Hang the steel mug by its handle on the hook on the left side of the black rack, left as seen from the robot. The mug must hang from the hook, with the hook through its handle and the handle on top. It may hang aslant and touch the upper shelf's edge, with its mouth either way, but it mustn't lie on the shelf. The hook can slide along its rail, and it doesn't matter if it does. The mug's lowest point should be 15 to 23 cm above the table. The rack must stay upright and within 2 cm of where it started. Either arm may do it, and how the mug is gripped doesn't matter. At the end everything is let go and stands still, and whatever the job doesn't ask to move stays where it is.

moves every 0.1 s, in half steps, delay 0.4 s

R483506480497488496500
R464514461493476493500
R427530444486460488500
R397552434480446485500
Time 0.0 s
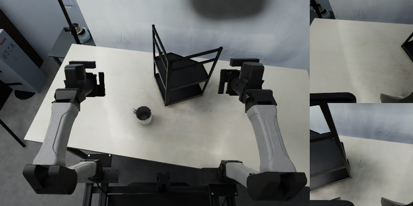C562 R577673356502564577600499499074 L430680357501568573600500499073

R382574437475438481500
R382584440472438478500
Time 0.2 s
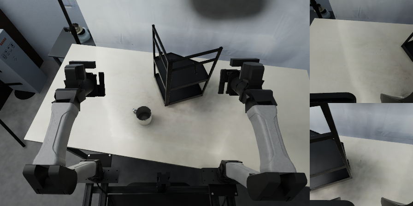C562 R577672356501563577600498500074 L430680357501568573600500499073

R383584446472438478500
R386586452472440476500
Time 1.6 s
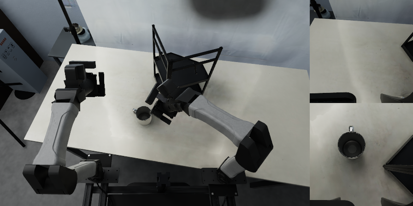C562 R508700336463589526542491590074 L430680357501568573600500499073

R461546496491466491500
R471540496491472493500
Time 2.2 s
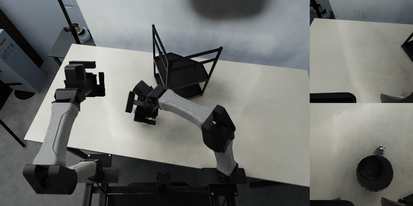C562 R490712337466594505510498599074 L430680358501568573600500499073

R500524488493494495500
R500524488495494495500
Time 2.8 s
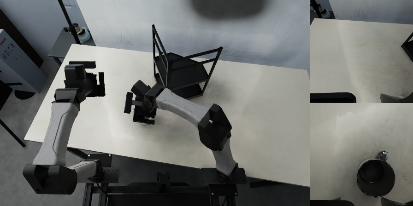C562 R488713337466594502505500600074 L430680358501568573600500499073

hold
hold
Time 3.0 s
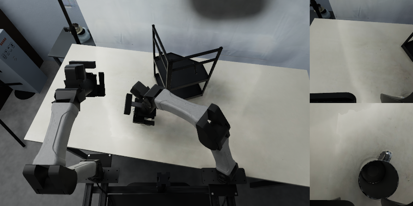C562 R488715336468595500503501600074 L430680358501568573600500499073

R482522499500500500488
R459544498498500500488
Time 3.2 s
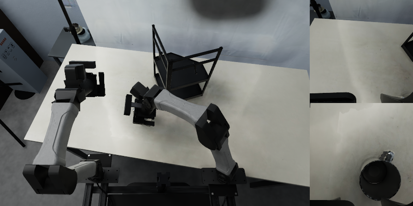C562 R488715336468595500502501600074 L430680358501568573600500499073

R462542500
R468542501498504500487
R471534506500506502485
R475520510503506504487
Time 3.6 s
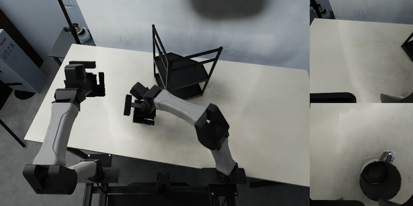C562 R487717336468595499502501600062 L430680358501568573600500499073

R484512504502506502491
R490502503502504502482
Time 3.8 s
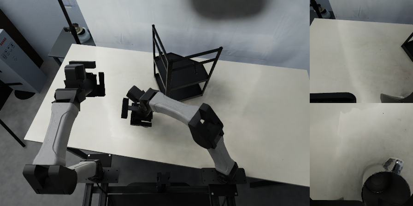C562 R484722335470595497500503600057 L430680358501568573600500499073

R493498507503506504488
R495498507502506502494
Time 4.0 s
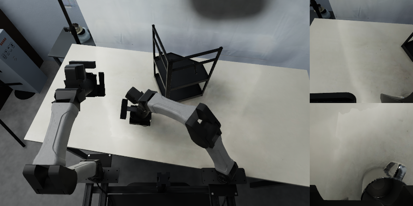C562 R483725335469595498500503600043 L430680358501568573600500499073

R497498507502506502505
R499498504
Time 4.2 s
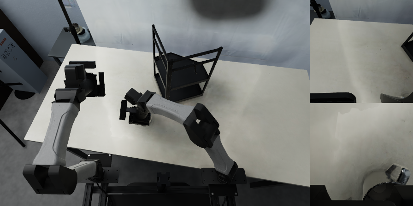C562 R482726335469595497500503600031 L430680358501568573600500499073

R499498504
R503498504
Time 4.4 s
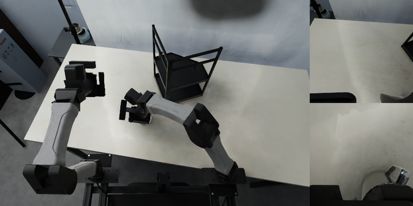C562 R481726335469595498501502600020 L430680358501568573600500499073

R503498504
R500498502502500500478
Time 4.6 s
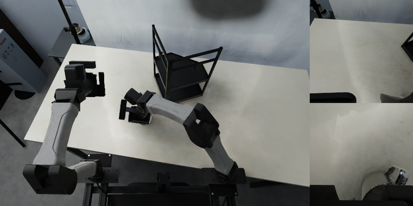C562 R481726335468595498502503600022 L430680358501568573600500499073

R502500502500500500478
R502500502500500500492
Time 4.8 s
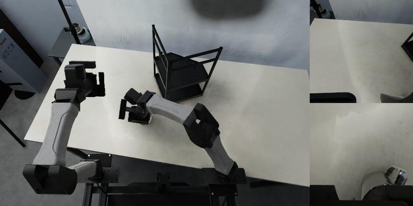C562 R481726335468595498503503600022 L430680358501568573600500499073

hold
hold
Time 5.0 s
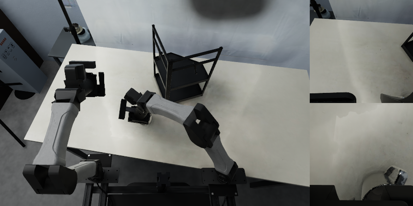C562 R481726335468595498503503600015 L430680358501568573600500499073

hold
R501478504
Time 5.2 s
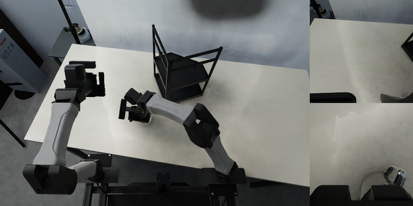C562 R481726335468595499503502600004 L430680358501568573600500499073

R499458506500502502496
R492438517508512513496
R482424529516524524496
R485412535521534531496
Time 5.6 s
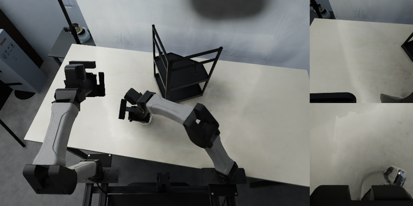C562 R481726335468595498503503600004 L430680358501568573600500499073

R497402535521538531496
R506408538519542532496
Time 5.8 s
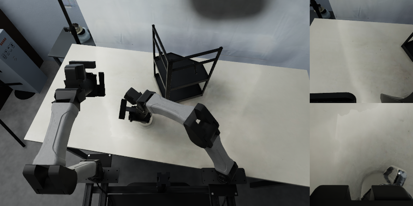C562 R481724335469595498503503600004 L430680358501568573600500499073

R510420541517544530496
R512432541514544526496
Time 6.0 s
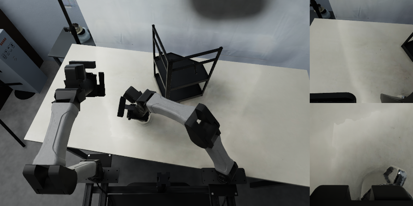C562 R478721337463593503508499600004 L430680358501568573600500499073

R512434543514544526496
R511432545516544528496
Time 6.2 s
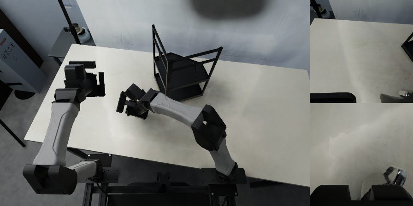C562 R476714340454588513517494598004 L430680358501568573600500499073

R513428547517544530496
R515426548517544530496
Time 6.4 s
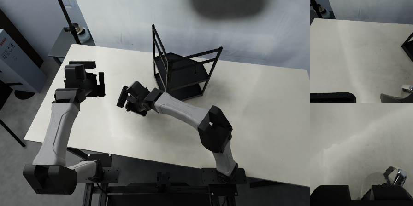C562 R475709343449583522528491596004 L430680358501568573600500499073

R517428548517544530496
R517430550517544530496
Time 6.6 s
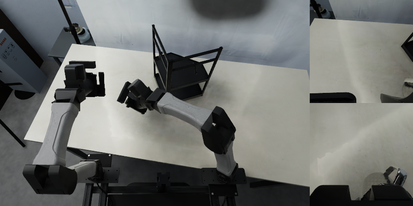C562 R474705347445578531538490592004 L430680358501568573600500499073

R519432550517544530496
R520432552517544530496
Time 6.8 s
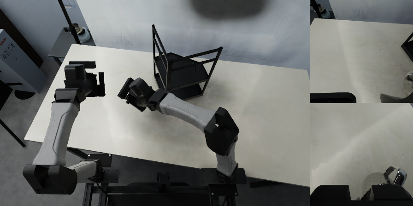C562 R473701350443572540547489587004 L430680358501568573600500499073

R522432553517544530496
R526430555517544530496
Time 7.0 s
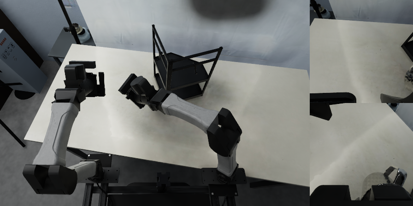C562 R472697354441564549557489582004 L430680358501568573600500499073

R528430554517546530496
R532430554517546532496
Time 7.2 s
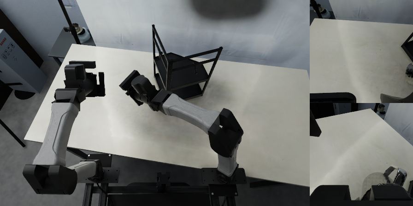C562 R471693358442557558565491575004 L430680358501568573600500499073

R534430554519546532496
R544434550519546532496
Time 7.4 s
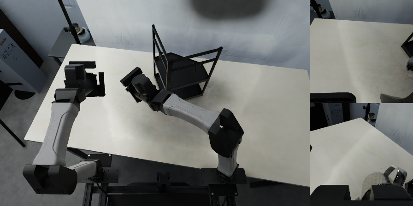C562 R471689362444550566573493568004 L430680358501568573600500499073

R553442547517546530496
R551462531509534519496
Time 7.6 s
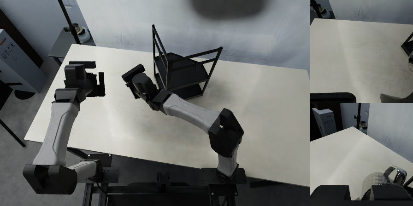C562 R471685366447542574580496560004 L430680358501568573600500499073

R543476518503522510496
R531480508503512506496
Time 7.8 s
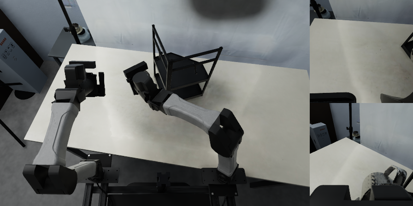C562 R471679370451533581586501551004 L430680358501568573600500499073

R523480503503506504496
R520480501503504504496
